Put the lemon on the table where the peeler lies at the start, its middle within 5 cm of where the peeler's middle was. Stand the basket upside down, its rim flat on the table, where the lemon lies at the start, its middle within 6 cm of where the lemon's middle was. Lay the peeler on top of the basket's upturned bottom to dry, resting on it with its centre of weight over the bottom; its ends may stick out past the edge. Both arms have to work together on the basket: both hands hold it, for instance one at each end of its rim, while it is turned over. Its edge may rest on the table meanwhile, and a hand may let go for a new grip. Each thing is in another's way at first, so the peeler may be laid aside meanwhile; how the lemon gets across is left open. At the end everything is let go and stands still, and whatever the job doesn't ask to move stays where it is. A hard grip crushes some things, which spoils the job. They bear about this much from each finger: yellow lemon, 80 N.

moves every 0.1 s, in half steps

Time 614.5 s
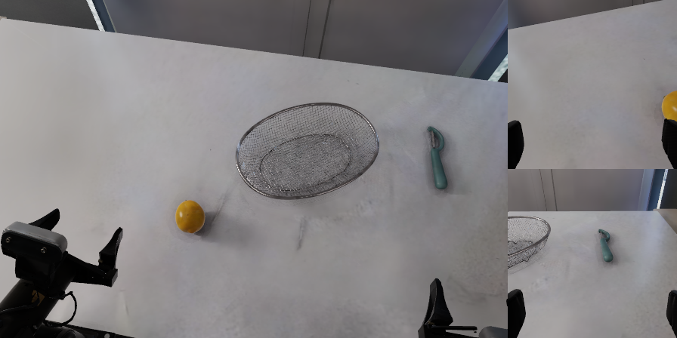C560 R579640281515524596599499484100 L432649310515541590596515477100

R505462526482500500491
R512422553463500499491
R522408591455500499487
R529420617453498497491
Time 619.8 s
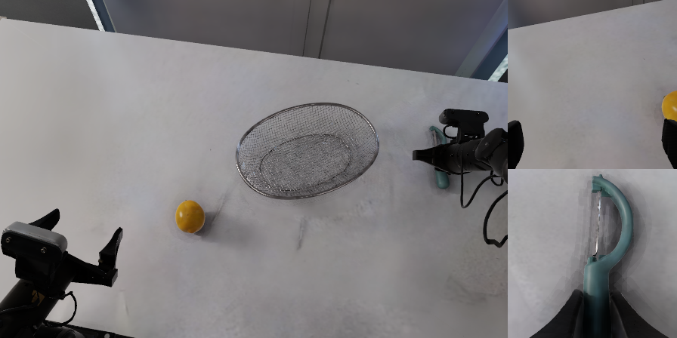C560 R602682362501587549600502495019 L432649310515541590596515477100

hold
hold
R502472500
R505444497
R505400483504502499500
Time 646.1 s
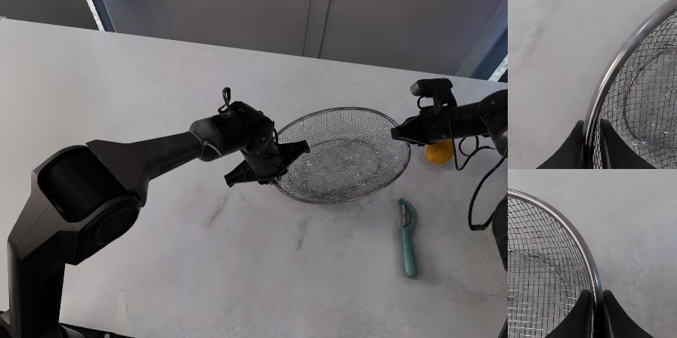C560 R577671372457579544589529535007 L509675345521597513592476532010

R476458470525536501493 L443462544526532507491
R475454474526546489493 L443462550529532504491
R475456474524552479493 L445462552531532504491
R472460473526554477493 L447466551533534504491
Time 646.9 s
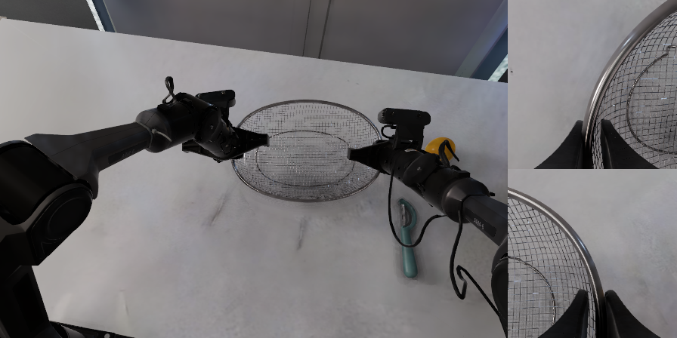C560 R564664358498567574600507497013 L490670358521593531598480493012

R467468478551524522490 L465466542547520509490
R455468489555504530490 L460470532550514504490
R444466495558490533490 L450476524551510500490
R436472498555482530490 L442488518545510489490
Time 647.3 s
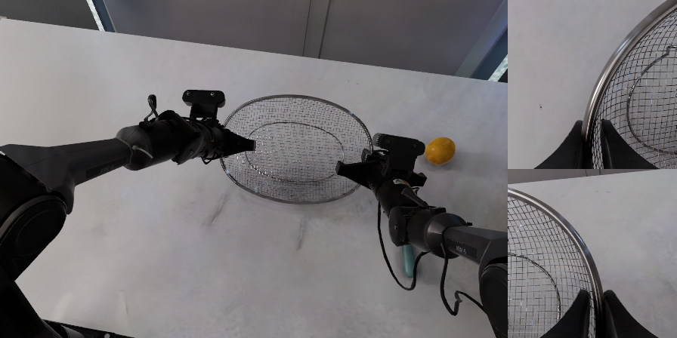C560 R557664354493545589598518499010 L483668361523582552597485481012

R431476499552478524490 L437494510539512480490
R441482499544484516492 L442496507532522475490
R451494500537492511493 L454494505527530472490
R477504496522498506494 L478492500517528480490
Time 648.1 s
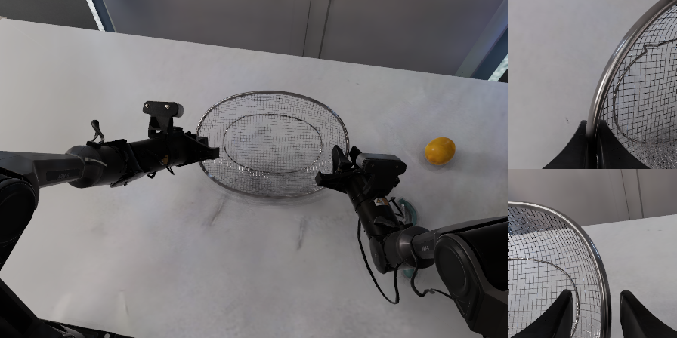C560 R546661354480517596595526516035 L473668363545566561589468468005

R507508496 L498498500506508509496
R507510496 L498498500506508511496
R509512496 L500498500506510511496
R509512496 L500498500506510511496
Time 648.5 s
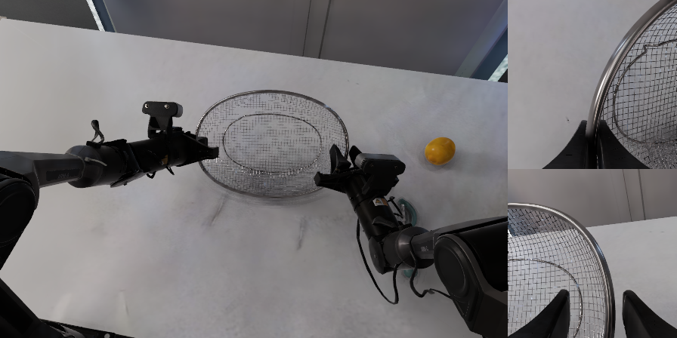C560 R545660354479516596595526516037 L473668363545566561590468469005

R508502511491490485533 L500496500508510511496
R507492523487476474533 L500496502508510511496
R504486530482470463518 L500498500508512511496
R500486529481470455500 L500498500508510511496
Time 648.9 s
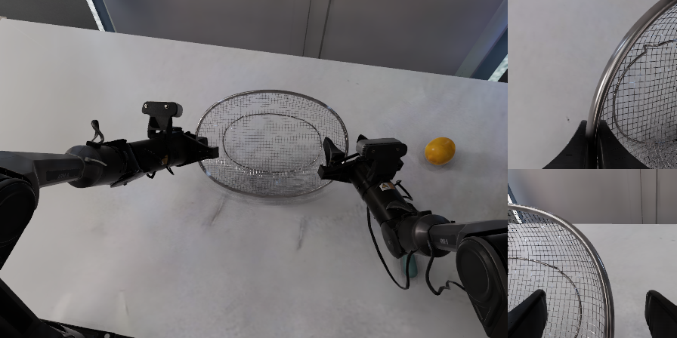C560 R545657358470523593595516527069 L473668363544566561590468469005

R495492525482480449500 L500498500508510511496
R497496525483490444500 L500498500509512513496
R497498525484502440500 L502498500509512513496
R494496524484508438500 L502498500509512513496
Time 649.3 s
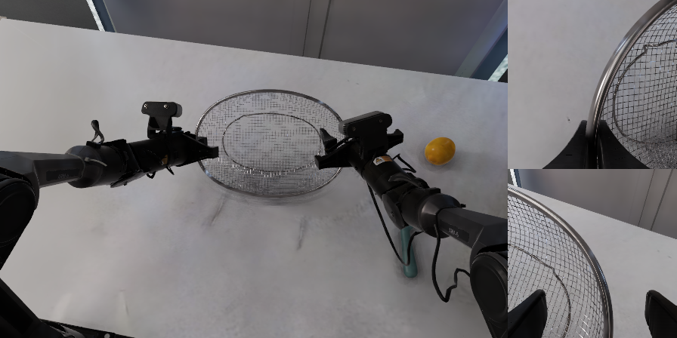C560 R542654364473537589593488534069 L473668363544566561590468470005

R488496521480500441500 L502498500509512513496
R487494517475490444500 L502498500509512513496
R482496514466472450500 L502498500509512513496
R478498511460458455500 L502498500509512513496
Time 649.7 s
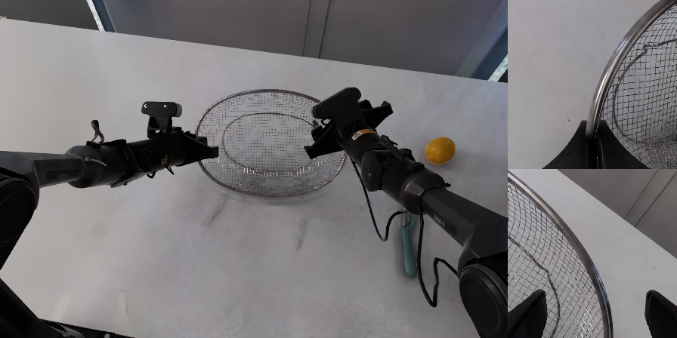C560 R537650369480553582583464544069 L473668363544566561590468470005

R473502507458448472500 L502498500509512513496
R472512503456442484500 L502498500506512511496
R467520498458440494500 L502498500506512511496
R462520495463438497500 L502498500506512511496
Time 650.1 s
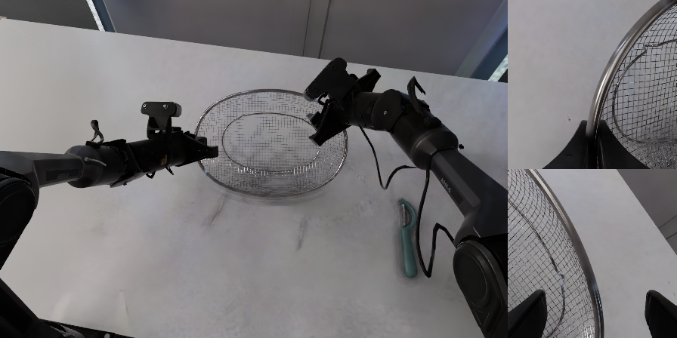C560 R533647373464569563561466572069 L473669363544566561590467470005

R458516496470442492500 L502496500509512513496
R454512495475450487500 L502496500509512513496
R456512494478462482500 L502496502509512513496
R458514492481470477500 L504496499509514513496
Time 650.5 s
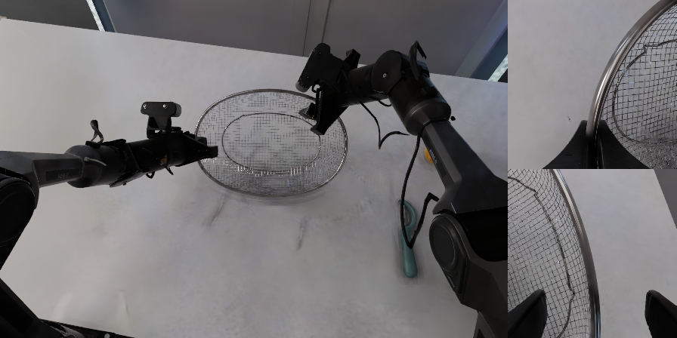C560 R526646376456577546538469587069 L473669363544566561590467471005

R467516490484480479500 L504496499509514513496
R471518485486486482500 L504496501509512513496
R485518485488494490460 L504496501511512512496
R493518485489498496460 L504496501511514512496
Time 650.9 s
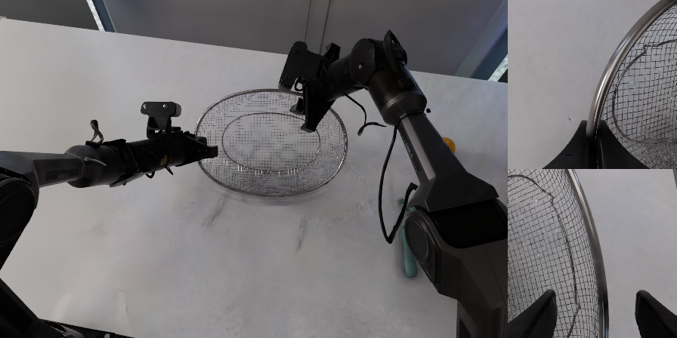C560 R521647376460582541528468590045 L473669363544566561590467470005

R502518487489500498460 L504496499511514512496
R502518487490498500465 L504498499509514513496
R501516485490498500478 L504498499509514513496
R498520482488498500495 L504498499509512513496
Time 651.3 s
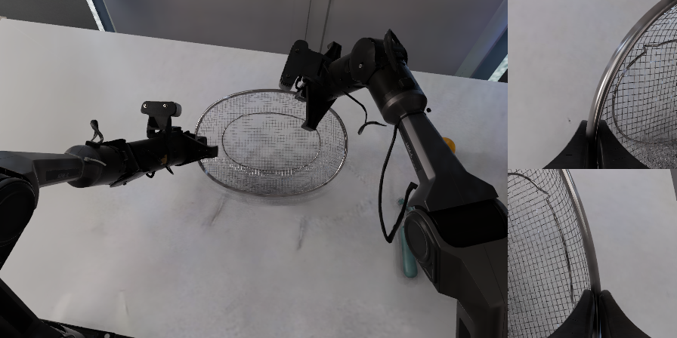C560 R522646376461582542529468590005 L473668363544566561590467470005

R497520482488498500500 L502498500507512513496
R497520482488496500500 L502498498507512513496
R497520482488496500496 L502498500508512511496
R497520482490496500496 L504496499508512511496
R497520482490496500496 L504496499508512511496
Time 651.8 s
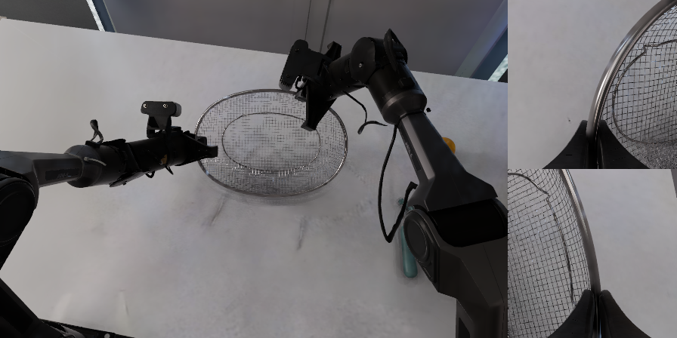C560 R522646376461582542529468590005 L473668363544566561590467470005

R497520482490498500496 L504498499509512513496
R497520482490498500496 L504498499509512513496
R497520482490498500496 L504498497509512513496
R498520482490496500496 L504498497509512513496
R498520482490496500496 L502498500509512513496
R497520482490496500496 L504498499507512513496
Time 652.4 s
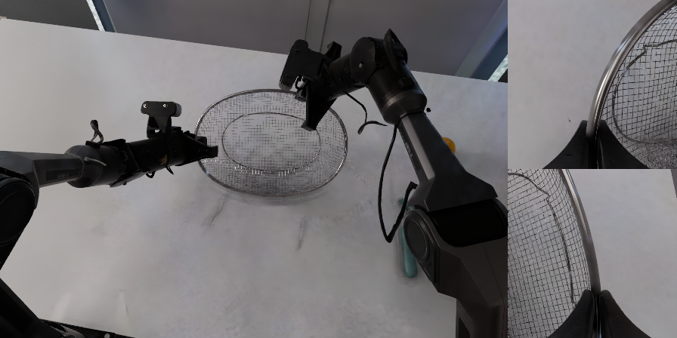C560 R522646376461582542529468590005 L473668363544566561590467470005

R497520482490498500496 L504498497507512513496
R498520482490498500496 L504498499509512513496
R497520482490498500496 L504496499508512511496
R497520482490496500496 L506496499508514511496
R497520482490496500496 L504498499509512513496
R497520482490496500496 L502498500507512513496
R497520482490498500496 L502498500507512513496
R497520482490498500496 L504498499508512511496
R497520484490498500496 L504496499508512511496
R499518484490498500496 L504496499508512511496
R499518484490498500496 L504498497509512513496
R497520484490496500496 L504498499509512513496
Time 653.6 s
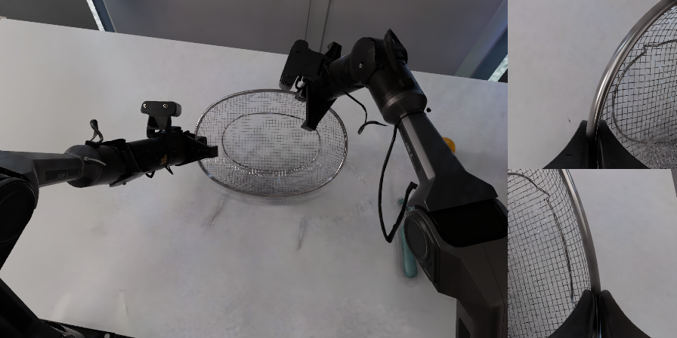C560 R522646376461582542529468590005 L473668363545566561590467470005

R497520484490496500496 L504498497509512513496
R499518484490498500496 L502498498509512513496
R497518482490498500496 L504498497507512513496
R497518484490498500496 L504498499507512513496
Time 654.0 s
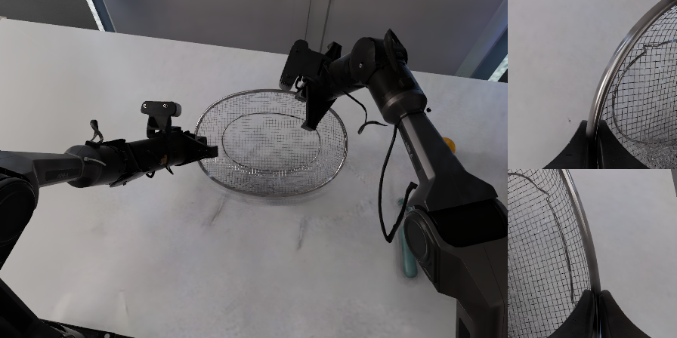C560 R522646376461582542530468590005 L473668363545566561590467470005

R476500470502494500496 L485488495513512514508
R453480456516490497496 L467474490517512515500
R439468449528486497496 L452470483522512516500
R429456449536482495496 L443468479522510518500
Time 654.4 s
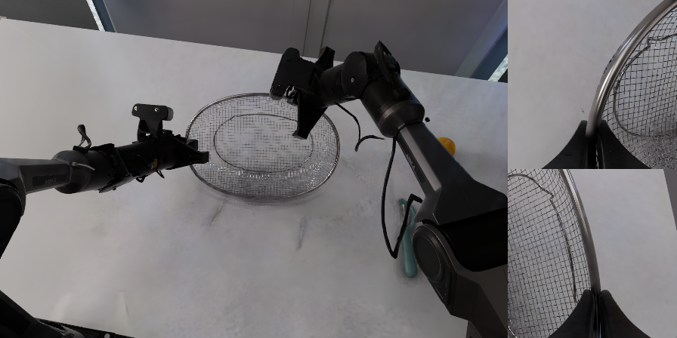C560 R516644371460578548528460587005 L467668360542566562590473467006

R431454452540482494496 L447464480524510516500
R437452458542484494496 L452458483525508515500
R443448460544484495497 L456454486527506513500
R446446462546484497497 L459452490529506513500
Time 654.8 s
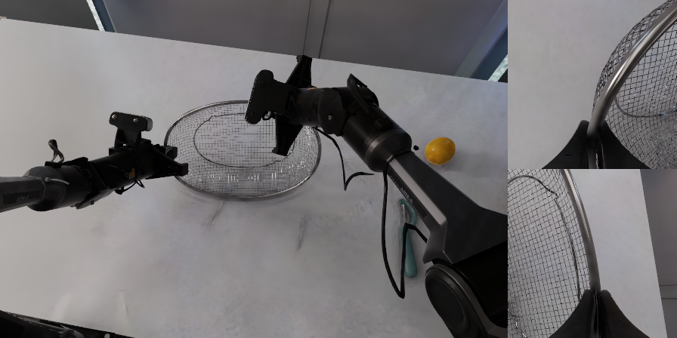C560 R505639363457567560521443579004 L457666355538565566592481466006

R448450461547484499497 L460452492529506513500
R448452461547486501497 L458454492527504513500
R449456459549486500497 L458458492527504515500
R449460459547488501497 L458460492527504515500
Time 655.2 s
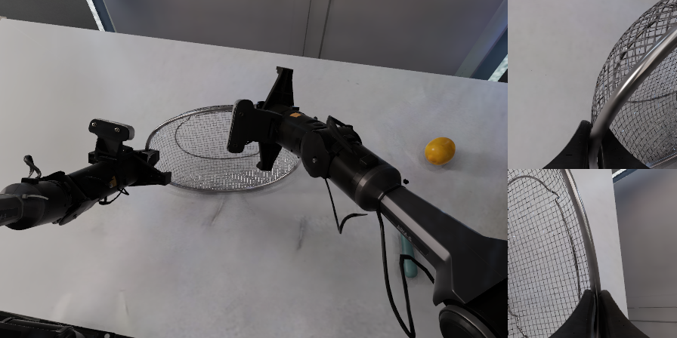C560 R497634356452551571516425565004 L449663352533562571593489466005

R451464459547492499497 L458464494528504517500
R451470457547494499497 L458468492526502517500
R453478456547498499497 L458474492526502519500
R455482456545500499497 L458478492526502519500
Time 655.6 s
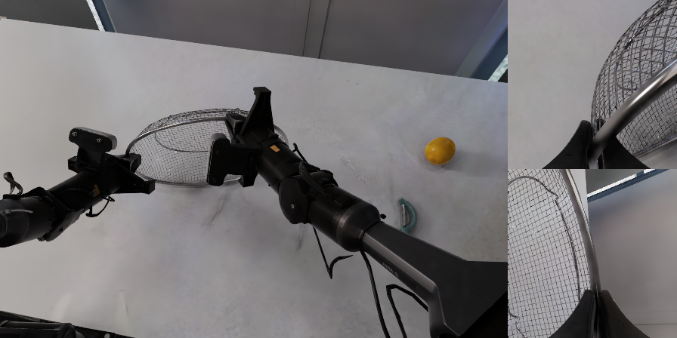C560 R488632348449533579513412545004 L441662349527558577595497469005

R457490456545502499497 L460482492526502519500
R459498457543502502497 L460486492526504519500
R459506459544502504497 L458490492527504521500
R460512461545502503497 L460496492524504520500
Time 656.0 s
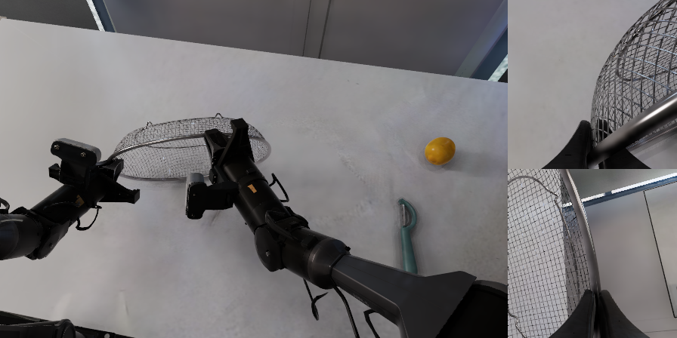C560 R480633340448514584513404524004 L432663347521552583596506472006

R460522461544502504497 L462506493522504520500
R462528461543502502497 L462514491518504519500
R479534453524500497515 L471516477509506515517
R493536446505498495514 L480516463500508508517
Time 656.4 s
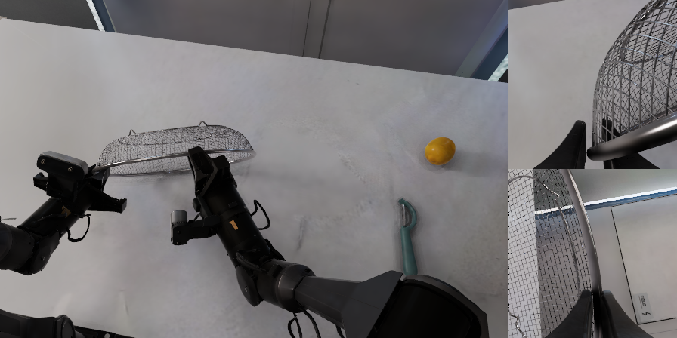C560 R474637332447496585514401504012 L425666343516549586596512475017

R506536446488498492523 L492508461495512507522
R511534451480500492514 L499498465497516505513
R514528456478502492521 L500496467497516505517
R512530459476500491515 L499498465497516505512
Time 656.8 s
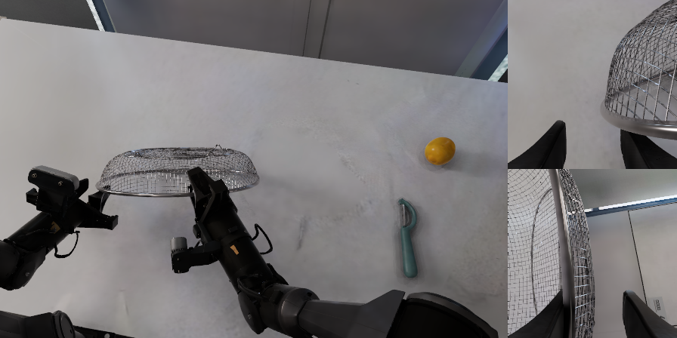C560 R474642324446506584509401513041 L423669336519555581596508472042

R511532461477500488523 L500502467497516505517
R509534464477498488516 L500506467497514505512
R508534470477498488523 L498508472499514504517
R507536472475498489516 L498512472499514504512
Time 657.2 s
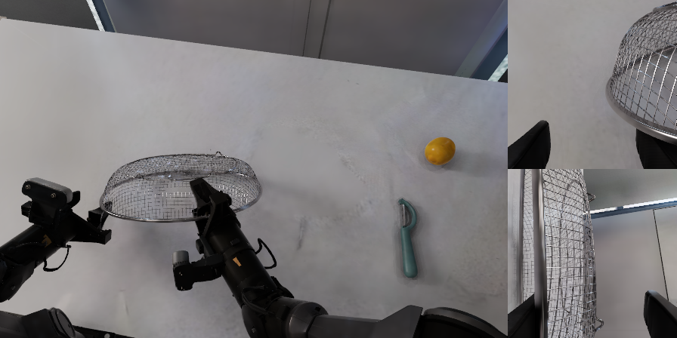C560 R475647318446519582502403524071 L421672330523559577595504469065

R506536476475498489523 L503516473497516505508
R506538478477498488516 L509516474499516504500
R504542481477498488517 L514516477499516506500
R503544483477498488510 L514518477501516506500
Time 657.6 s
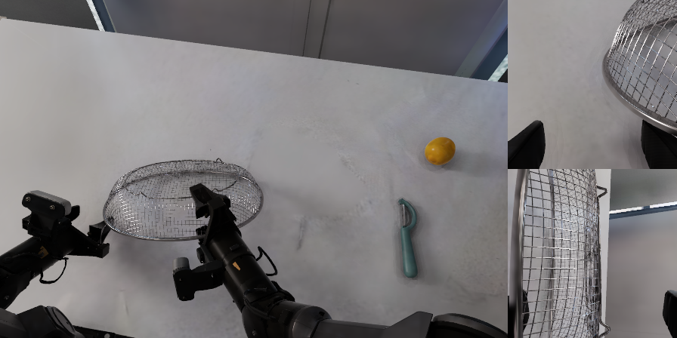C560 R476653315446532578496407535097 L421677324525564572595499468070

R503550483477500488505 L512518479501518504500
R501552484479500488500 L511518482501518504500
R499554486480500490500 L510510478503518504500
R496558489479498488500 L505506475503518505500
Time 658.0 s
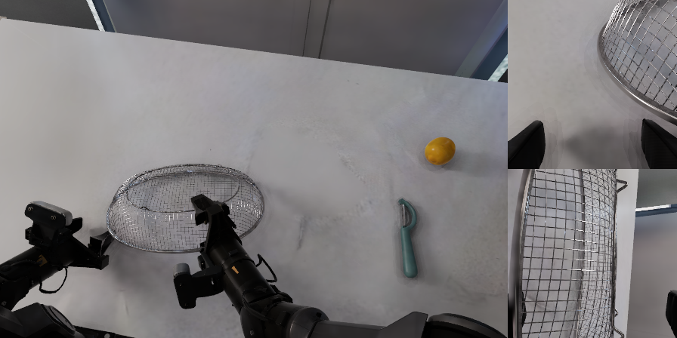C560 R476660313448543574490411545099 L422682320529567568594495465070

R496560493480498490500 L495504473505516507500
R496558493480498490500 L486504472505514507500
R502552489480500492500 L478504482508512509500
R507544486480500492500 L469504490508512511500
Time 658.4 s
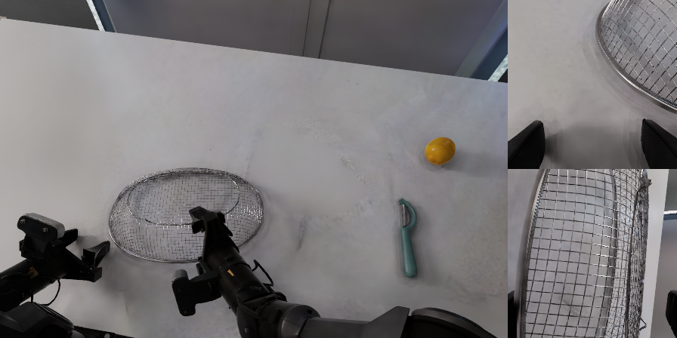C560 R475668310449553568483417552099 L419683315530567567593493465070

R518530478486500493500 L463500499509512513500
R526518468491500496500 L460496502511512512500
R528510466 L466494503508512511500
R524502469 L472494503508512509500
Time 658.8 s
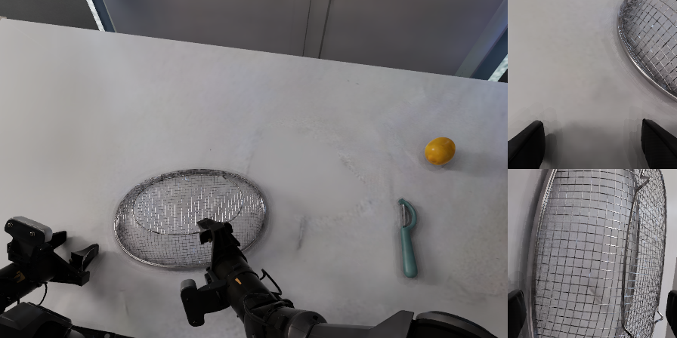C560 R479672306451558565480420556099 L414684314530567568593495464070

R513494481 L483494505507510507500
R508496490 L491494506508510509500
R505498497 L495494505508510509500
R506500499 L495494507508510509500
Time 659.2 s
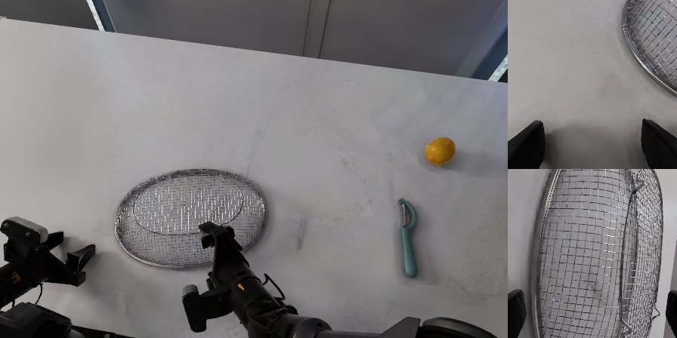C560 R480671304450557565481419556099 L413684314530567568593494464070

R506500499 L495494507508510509500
R506500499 L495492507508510509500
R506502499 L497492507508510509500
R506502499 L495492507508510509500
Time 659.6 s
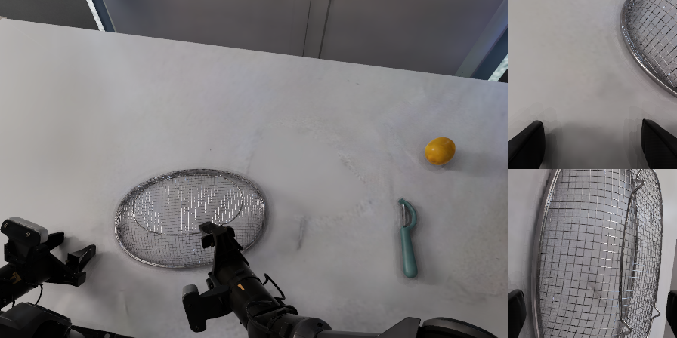C560 R480671304450557565481419556099 L413684314531567568593494464070

R506502499 L495492507508510511500
R505502497 L495492507508510511500
R505502497 L495492507508510511500
R504500499 L493492507508510511500
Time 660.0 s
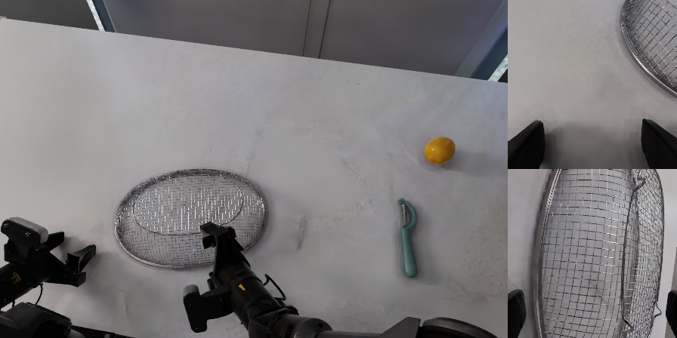C560 R480671304451557565481420556099 L413684314531567568593494464070

L493492507508510511500
L495494507508508509500
L495494507506508509500
L495492507505508507500
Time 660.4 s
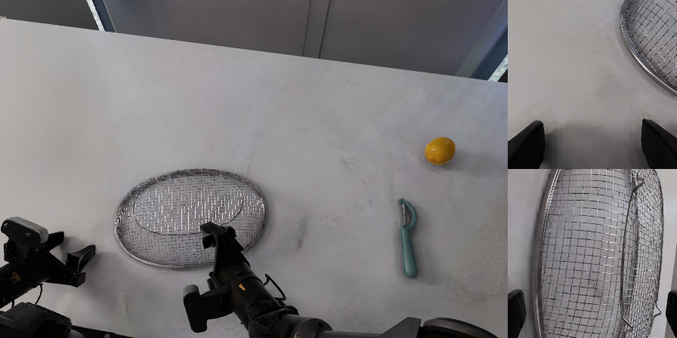C560 R480671304451557565481419556099 L413684314531567568593495463070

L497492507505508507500
L497494507505506507500
L497494507505506507500
L495494507505506507500
L495494507507508507500
L497494505507508507500
L497494505505508507500
L499494506505506507500
L499494506505506507500
R514470479500498502494 L490486510509508515500
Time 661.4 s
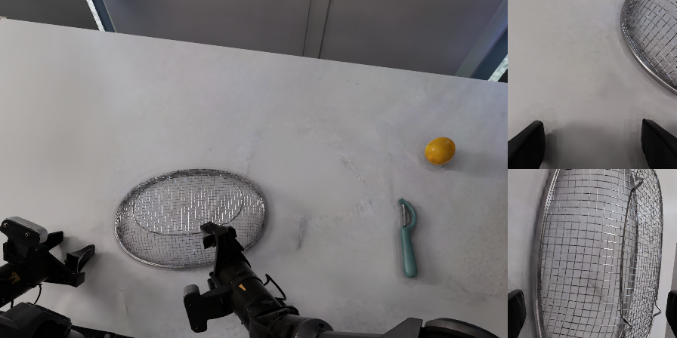C560 R480670304450557566482419556098 L412684314531567568593495462070

R530438457501496504494 L478480513510506520500
R559422456494504513489 L465470517514506530500
R580424464488514523491 L459462520515508536500
R597446483478526533490 L454454523516508542500
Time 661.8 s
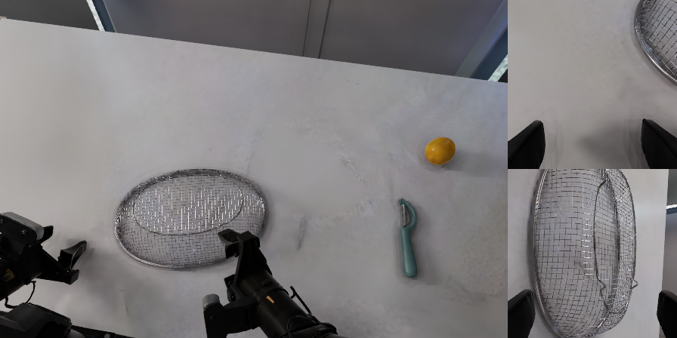C560 R490657297447554566492420560085 L408680316522567571592509462070

R604464500471534538493 L452446524519508545500
R604476512465538542491 L453442521519508545500
R600478513465536542494 L457440521517508546500
R598478511467536539491 L463442520516508542500
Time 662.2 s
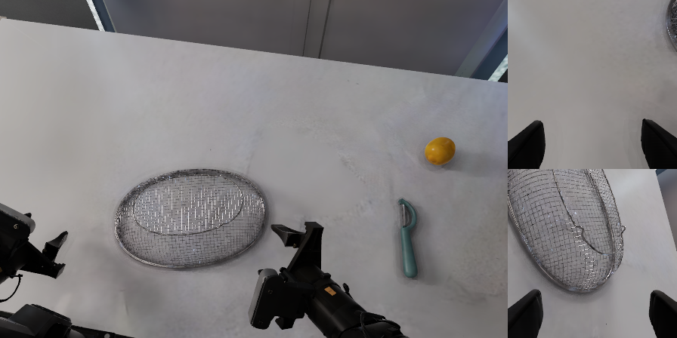C560 R508651299450554567526435571073 L401672318509565575588531463070

R598478511467536537493 L471446518513508536500
R598482509464540536491 L478456514512508530500
R600486509462546536494 L484464513509508525500
R602496508460552536494 L492476510507508517500
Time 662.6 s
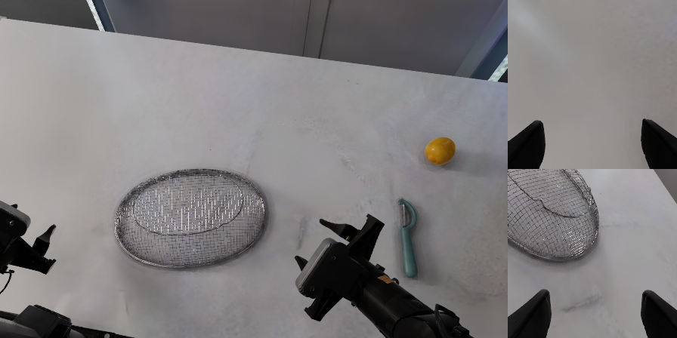C560 R525647302455557569556458571063 L397667319502563578583542464070

R605502508458556537500 L494482509505508513500
R612514508457560531500 L495486507504508511500
R616524508456562525500 L497486507504508509500
R620526509456564517500 L497486507504508509500
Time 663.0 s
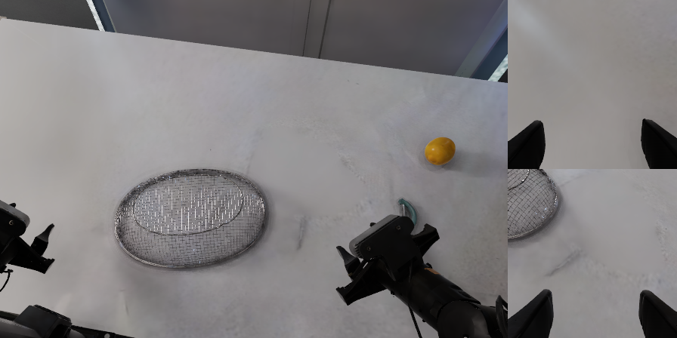C560 R544649304469567568584487552060 L397666320501562578583543464070

R625526512459564510500 L500486508504508509500
R627526512461566508495 L498486509504506509500
R627530512460568506495 L497488507504506509500
R614530510462564503500 L497488507504506507500
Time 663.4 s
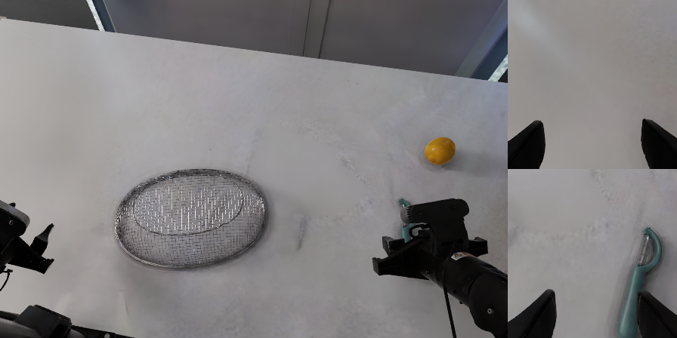C560 R564653307489579560598500517056 L397666320501562578582544464070

R602528510465560501500 L497488507504506507500
R567518507477538498500 L497488507504506507500
R535510503487520498500 L497488507504506507500
R515504501493506497500 L499488506504506507500
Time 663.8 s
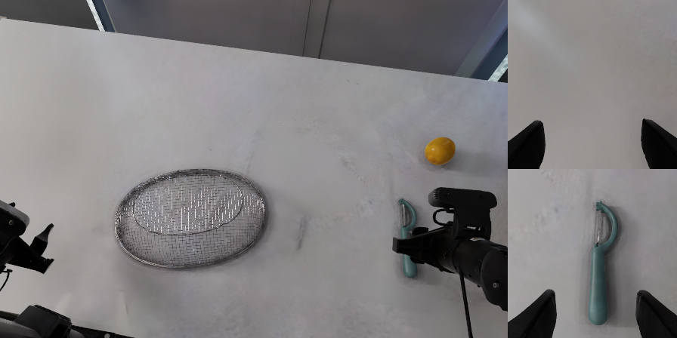C560 R574655307501586552600502495056 L397666320501562578582544464070

R509504502 L499488506504506507500
R507504505 L499488506504506507500
R507502505 L499488506504506507500
R507502505 L499490506504506507500
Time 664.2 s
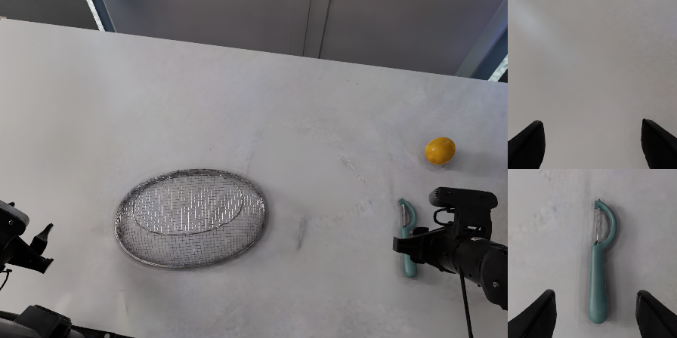C560 R574656307501586551600502494056 L397666320500562578582545464070

R507502505 L499492506504506507500
R507502505 L501492506503506505500
R507502505 L501494506503504504500
R507502505 L501494504503504504500
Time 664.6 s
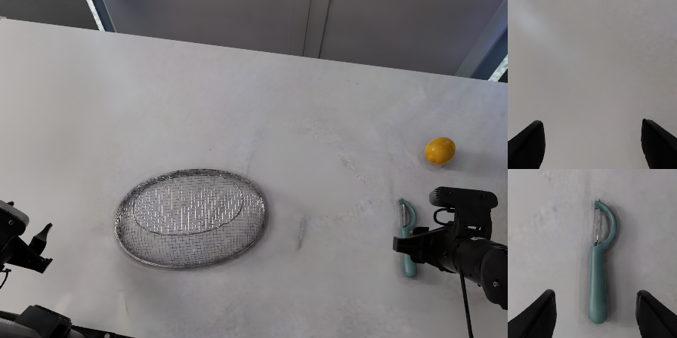C560 R574655307501586551600502494056 L397665320500562578581546464070

R507504505 L501494504503504504500
R507504505 L501494504503504504500
R505502503 L501494506503504504500
R505500503 L501494506503504504500
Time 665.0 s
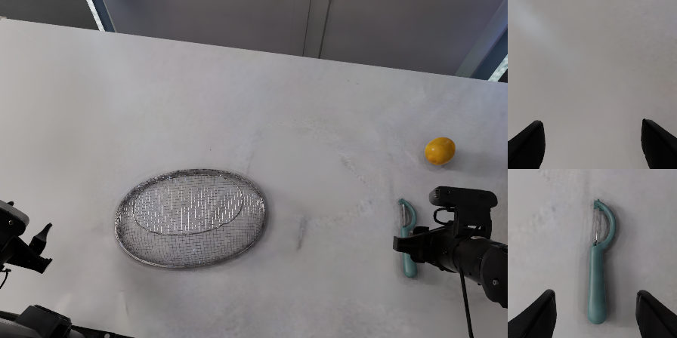C560 R574656308501586551600502494056 L396665320500562578581546463070

R505500503 L501494504
R505502503 L503494504
R505502503 L503494504
R504502501 L503494504
R504502501 L503496504
R505502503 L503496504
R505502503 L503496504
R504502501 L503496504
R504502501 L503496504
R504502501 L503496504
R505552513501500494494 L503496504
R505602526500502490494 L501496504
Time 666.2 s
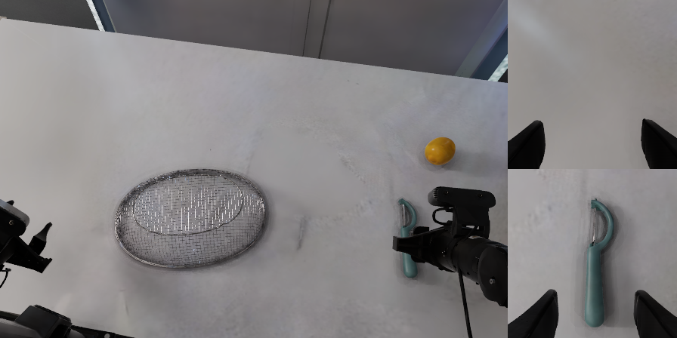C560 R575660308503587550600500493052 L397665320501561579580547463070

R505624538501502494490
R505618544502498500493
R500584543505494503495
R501558536505496505500
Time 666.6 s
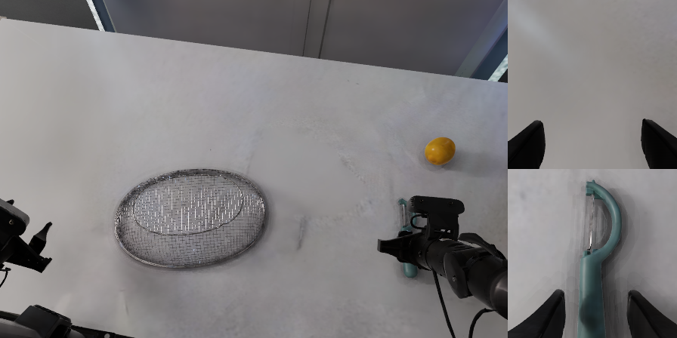C560 R576678314504587549600499493043 L397665320501561579580547462070

R500530522505496503494
R500512512503498504494
R500502508502498502488
R501500506502498502488
